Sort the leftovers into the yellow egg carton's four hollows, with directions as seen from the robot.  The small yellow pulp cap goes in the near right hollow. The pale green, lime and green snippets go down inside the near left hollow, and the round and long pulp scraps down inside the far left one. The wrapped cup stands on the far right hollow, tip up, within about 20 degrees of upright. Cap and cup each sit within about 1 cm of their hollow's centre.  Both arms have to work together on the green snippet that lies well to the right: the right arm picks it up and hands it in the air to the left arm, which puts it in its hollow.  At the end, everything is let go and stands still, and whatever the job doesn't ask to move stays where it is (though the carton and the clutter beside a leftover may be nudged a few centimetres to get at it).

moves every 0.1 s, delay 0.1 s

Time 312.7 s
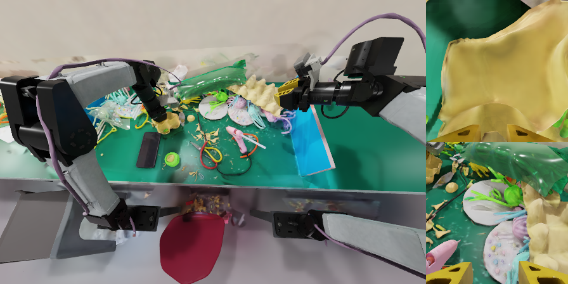C566 R550582328430549553560499580029 L437631340501600499555499417016

L500483500500500500507
L503466494
L507451488
L518455464500495500500
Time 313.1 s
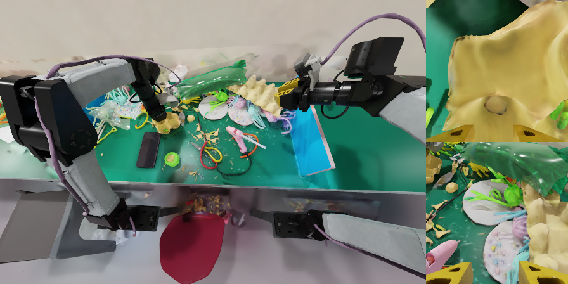C566 R550582328430549553560499580029 L437628340500600498555498417023

L529459442501491500500
L537469425501485500500
L538479423501481499500
L536487428502477499500
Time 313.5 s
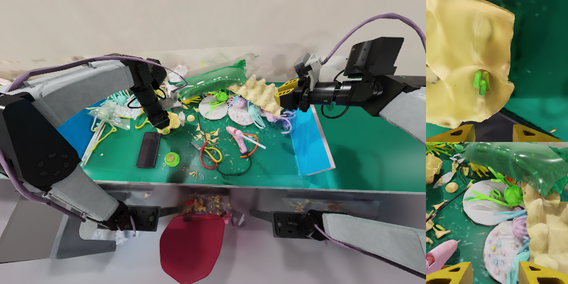C566 R550582328430549553560499580029 L446619322499600496558498419023

L535491432503475499500
L536492436505476498500
L536492438505477497500
L530499450505481497500
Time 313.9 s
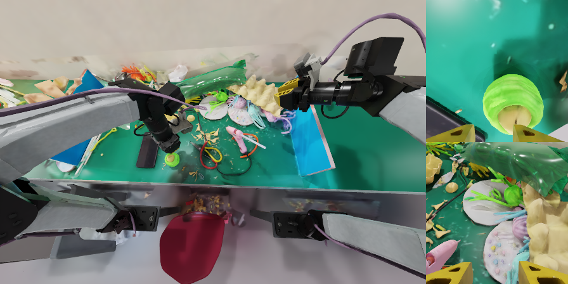C566 R550582328430549553560499580029 L457619297497600496569499428023

L524506461504484497500
L515517478503488497500
L510524489503490496500
L507523499504492495500
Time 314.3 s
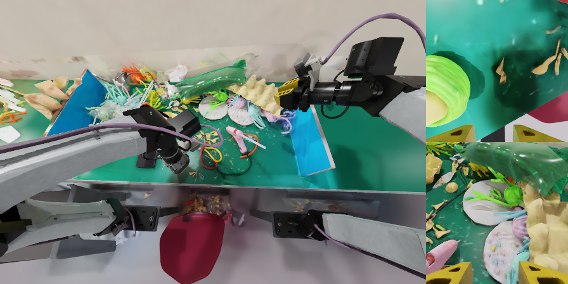C566 R550582328430549553560499580029 L464624283496600496575500434023

L508520503504494495500
L508514505504496495500
L508511504503497496500
L506506502502498497500
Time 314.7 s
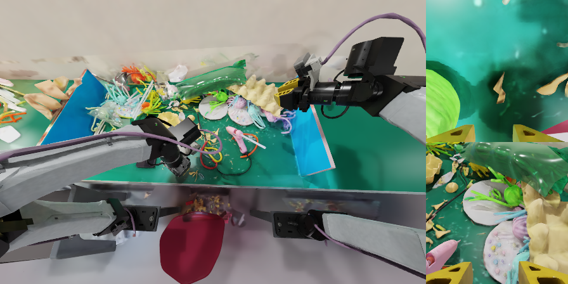C566 R550582328430549553560499580029 L464630282498600498578500438023

L505502502501498498500
L504500501
L503500500
L503499500
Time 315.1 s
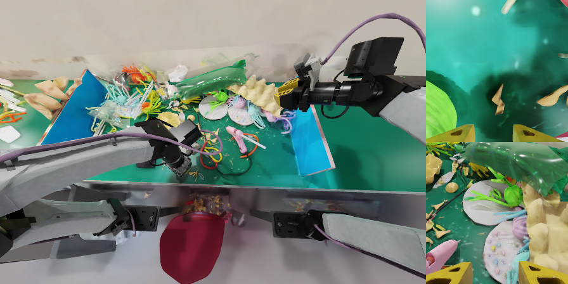C566 R550582328430549553560499580029 L464632283499600499579500438023

L503498500
L502498499
L502498499
L501498499
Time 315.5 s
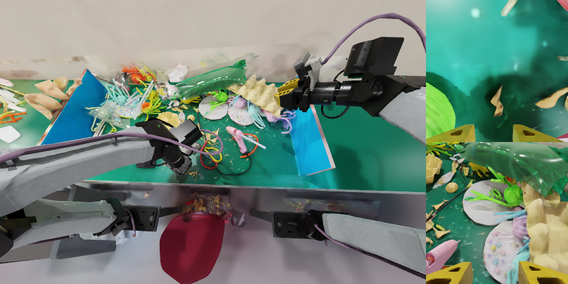C566 R550582328430549553560499580029 L465632283499600499579500439023

L501498500
hold
hold
hold
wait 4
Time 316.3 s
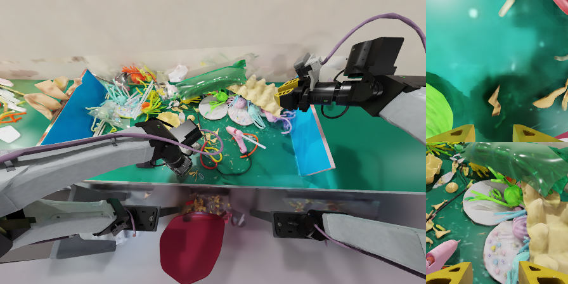C566 R550582328430549553560499580029 L465632283500600499580500439023

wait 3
L500506500
L501511501
L502516501
L502519501
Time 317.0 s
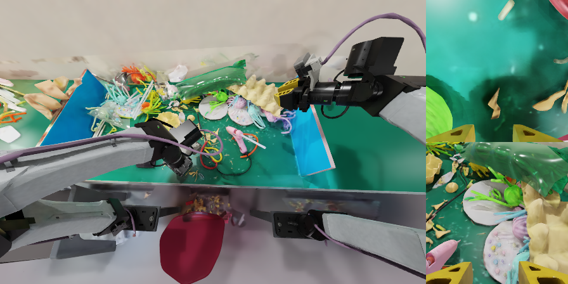C566 R550582328430549553560499580029 L465633283501600500580499439023

L501520501
L500520500
L499518499
L498517498
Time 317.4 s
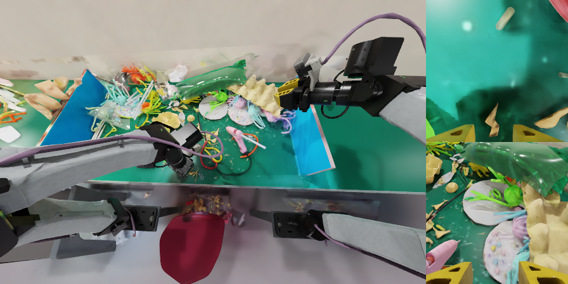C566 R550582328430549553560499580029 L466636284501600500580499439023

L498514498
L498511498
L498509499
L498508498
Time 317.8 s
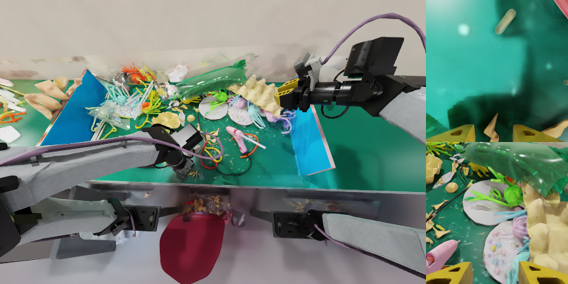C566 R550582328430549553560499580029 L466638284502600501580499439023

L497508498
L497508497
L497507497
L498505498
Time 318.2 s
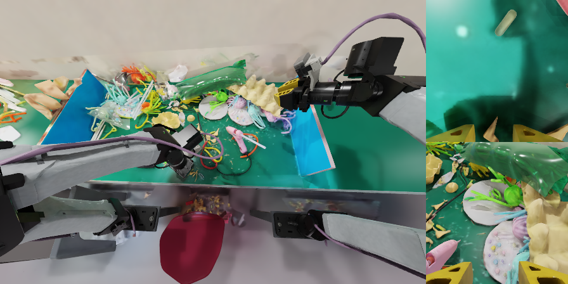C566 R550582328430549553560499580029 L466639284501600500580499439023

L498505498
L499504499499500501495
L500502499499500501495
L499502500499500501491
L499502500499500501491
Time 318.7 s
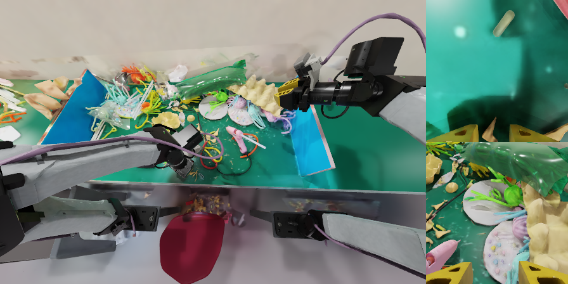C566 R550582328430549553560499580029 L466639283502600500580499439017

L499502500499500502493
L499502500499500501495
L499502500499500501495
L499502500499500501495
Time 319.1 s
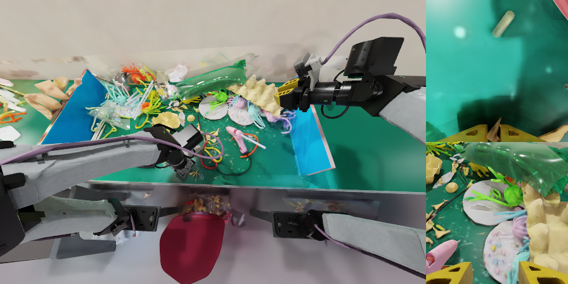C566 R550582328430549553560499580029 L466639283502600500580499439007

L499502500500500501495
L499502499499500501495
L499489500499500501506
L499475500
L500475500
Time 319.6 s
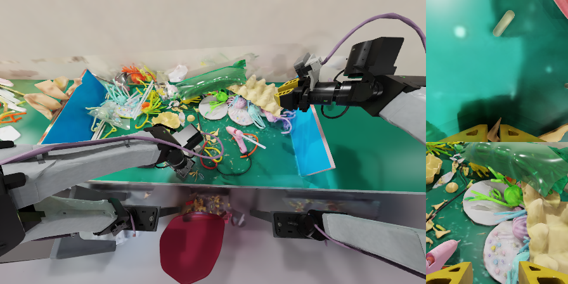C566 R550582328430549553560499580029 L466638283501600499580499439007

L500480501
L499486499
L498488499
L500488501
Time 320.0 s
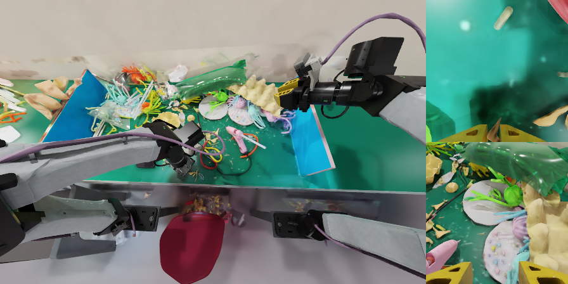C566 R550582328430549553560499580029 L466635283499600498580499439007

L501488502
L502490502
L502493502
L501497501
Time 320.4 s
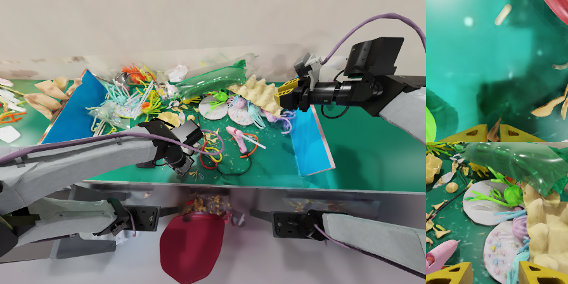C566 R550582328430549553560499580029 L466633283500600499580499439007

hold
hold
hold
L500492501
L500483501
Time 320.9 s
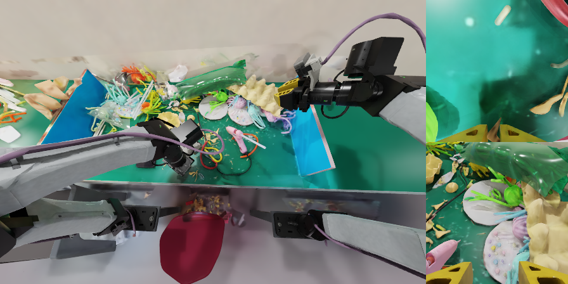C566 R550582328430549553560499580029 L466632283500600499580499439007

L497467506
L493456510
L479463529500505501500
L465476545498510503500
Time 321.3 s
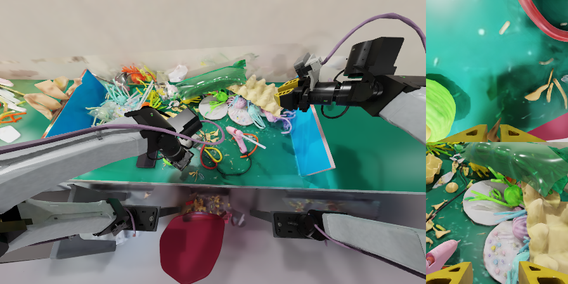C566 R550582328430549553560499580029 L467622288503600502580498440007

L455493556497516504500
L455505560496522505500
L457511561496526504500
L459511564496527503500
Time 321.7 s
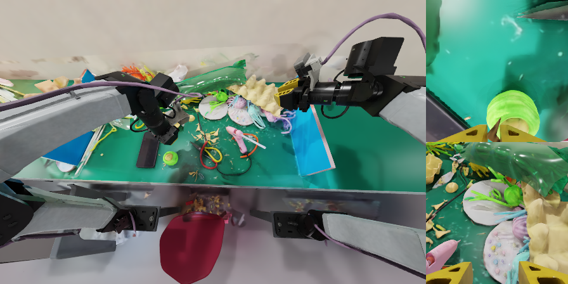C566 R550582328430549553560499580029 L454616308503600502575499434007

L462509564497525502500
L463510561498523502500
L469515547497518502500
L475520536496514503500
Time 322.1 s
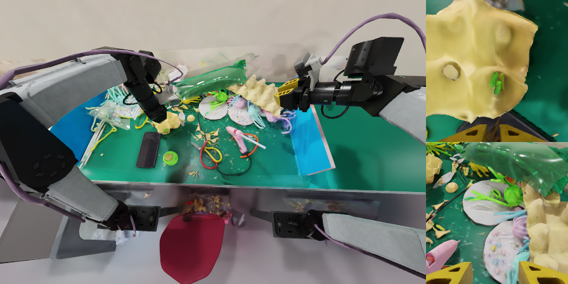C566 R550582328430549553560499580029 L442616331503600503562500422007

L483528521495509502500
L489535512495507502500
L494537504496504502500
L496537503498503501500
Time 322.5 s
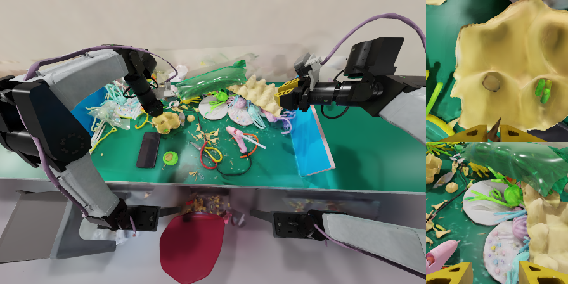C566 R550582328430549553560499580029 L437621339502600500556499417007

L497535501
L497532502
L498525503
L497521502
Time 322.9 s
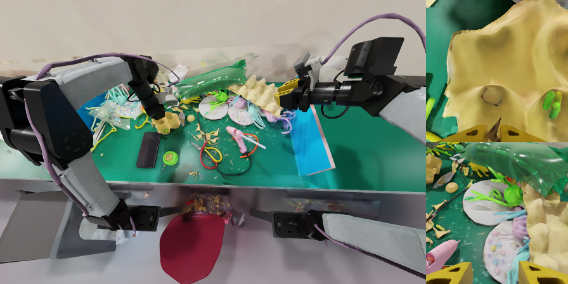C566 R550582328430549553560499580029 L437626339501600500554499416007

L497519500
L497518498497500501500
L497518498496500501500
L497518497496500501500
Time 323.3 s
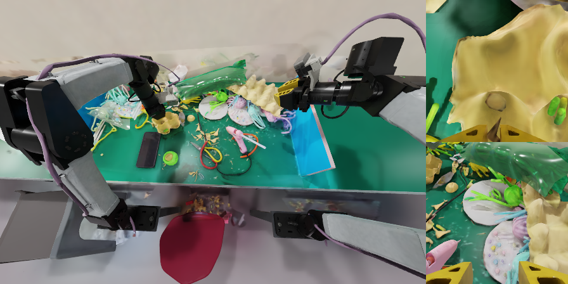C566 R550582328430549553560499580029 L437627340502600501554500416007

L497516497497500501500
L498510498
L499503501
L500499503
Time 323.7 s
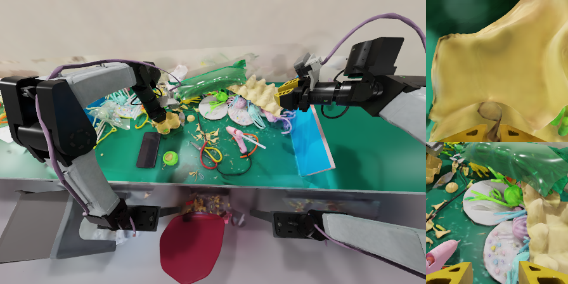C566 R550582328430549553560499580029 L437632339501600498554498416007

hold
hold
hold
L500491501500500500514
L500482501500500500510
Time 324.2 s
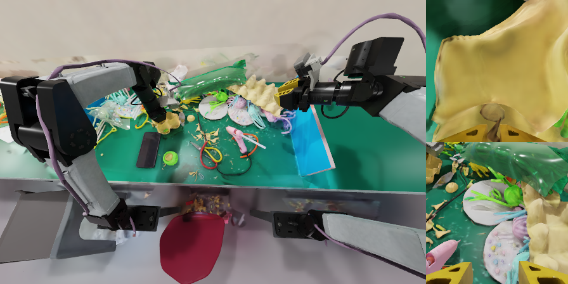C566 R550582328430549553560499580029 L436632339501600498554498416009

L506467501500500500505
L511456499
L533466499501504496500
L553481498502508492500
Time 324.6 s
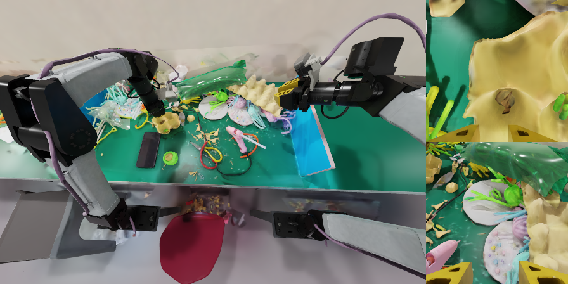C566 R550582328430549553560499580029 L438623343501600502554501416017

L569500496501511488500
L576507500503512485500
L564513506503507488500
L554515510503503491500
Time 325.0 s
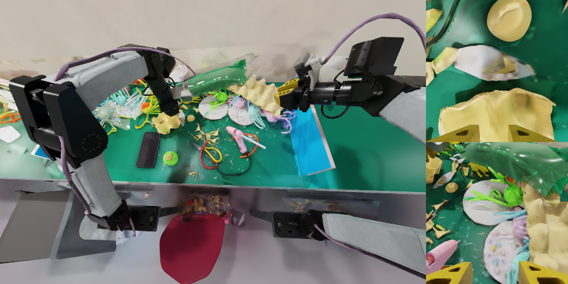C566 R550582328430549553560499580029 L457622342509600503542499409017

L536515509502499494500
L524515508502498495500
L514510505502498495500
L511509503501498496500
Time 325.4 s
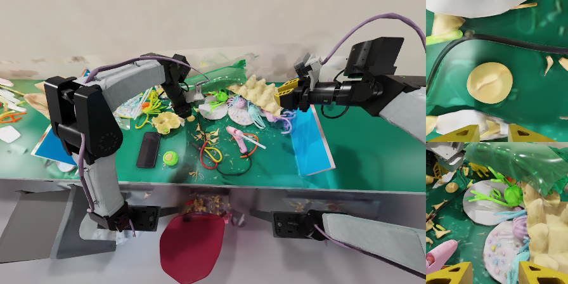C566 R550582328430549553560499580029 L467628344513599505539499408017

L508508500500498497500
L507505498499498497500
L506504497499499497500
L505503497499499497500
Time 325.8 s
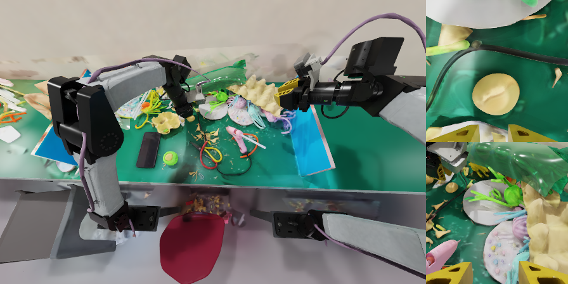C566 R550582328430549553560499580029 L468629345514599506540500408017

L506503496
L506502496
L505500497
L503499499
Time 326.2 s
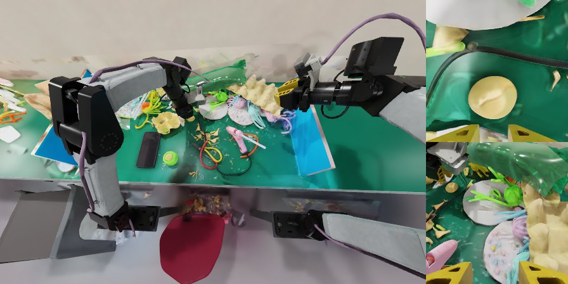C566 R550582328430549553560499580029 L468631344515599506541499409017

L502498500
L501498499
hold
hold
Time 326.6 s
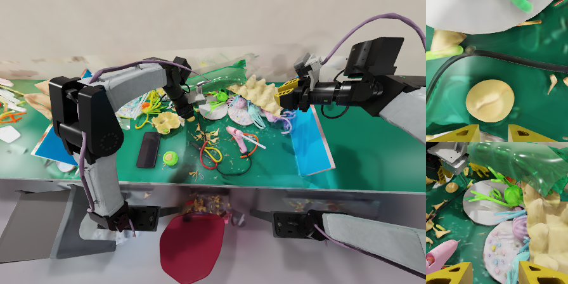C566 R550582328430549553560499580029 L469631344516599505542498409017

L500498500
L500498501
L500498501
L500498501500500500534
L500498501500500500534
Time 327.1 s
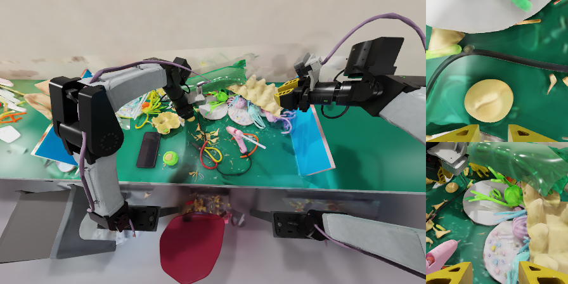C566 R550582328430549553560499580029 L469631344516599505542498409025

L500498500500500500518
L500498500
L500498500
L500498500
L502504503
L503511506
L505516507
